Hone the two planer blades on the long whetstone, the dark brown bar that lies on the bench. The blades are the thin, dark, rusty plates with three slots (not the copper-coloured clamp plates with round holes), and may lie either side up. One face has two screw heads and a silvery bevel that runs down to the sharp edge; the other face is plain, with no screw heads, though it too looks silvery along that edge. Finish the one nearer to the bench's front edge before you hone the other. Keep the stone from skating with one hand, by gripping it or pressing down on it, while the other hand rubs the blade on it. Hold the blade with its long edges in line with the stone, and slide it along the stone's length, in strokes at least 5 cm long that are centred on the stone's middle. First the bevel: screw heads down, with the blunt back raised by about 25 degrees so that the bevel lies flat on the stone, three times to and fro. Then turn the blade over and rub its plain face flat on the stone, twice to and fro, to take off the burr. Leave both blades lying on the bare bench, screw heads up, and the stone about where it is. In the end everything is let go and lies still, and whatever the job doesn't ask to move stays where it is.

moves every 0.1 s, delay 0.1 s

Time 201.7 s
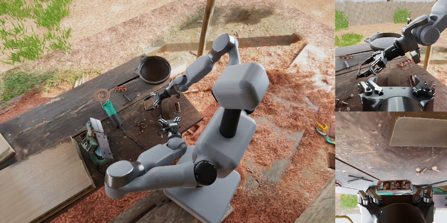C559 R460794431416549475528498404083e582691468 L502775410484541590599501517087e455702287

R493505502500497504490e499516505
R492507503500497504490e500519506
R493506504499498503490
R494504503500498503490
R494503503500498503490
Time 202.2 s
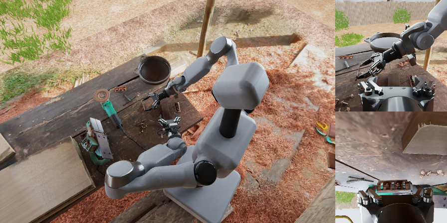C559 R457796433415544471533500405083e581697470 L502775410484541590599501517087e455702287

R494504501500498503490e502516504
R495504501500498503490e505517505
R496504502
R496502502499499502490
R497502500
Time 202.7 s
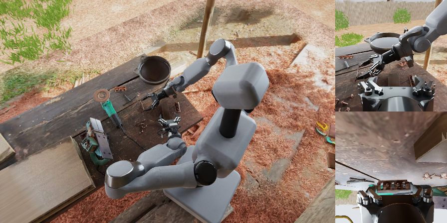C559 R455798434414540468536501407083e581703472 L502775410484541590599501517087e455702287

R498504499e505512503
R499504498e506513503
R499504500
R499505499
R499503499
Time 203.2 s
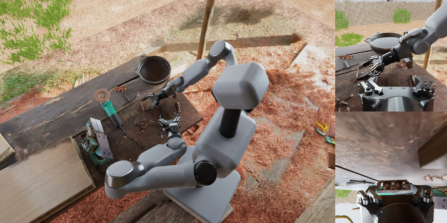C559 R455801434414540468536501407083e582707473 L502775410484541590599501517087e455702287

R499502498e504508502
R498503498e505510502
R499505500
R500503500
hold
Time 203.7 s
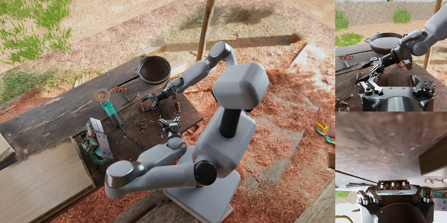C559 R455802434414540468536501407083e583710473 L502775410484541590599501517087e455702287

hold
hold
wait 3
R499499499500500500514
R499500499500500500506
R500500499500500500505
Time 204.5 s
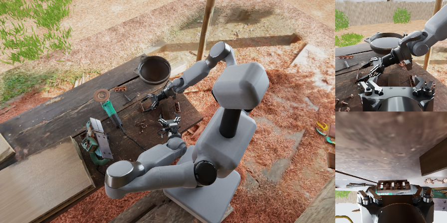C559 R455802434414540468536501407085e583710473 L502775410484541590599501517087e455702287

hold
hold
hold
hold
R502495499
R503489500
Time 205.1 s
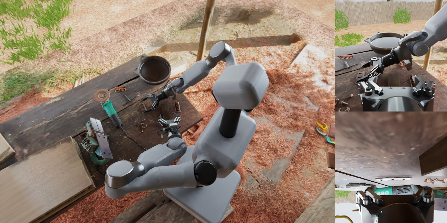C559 R455802434414540468536501407087e583709473 L502775410484541590599501517087e455702287

R503487502
R504491502503500493500
R507495502505500486500
R505490501506499485500
R506492500506499485500
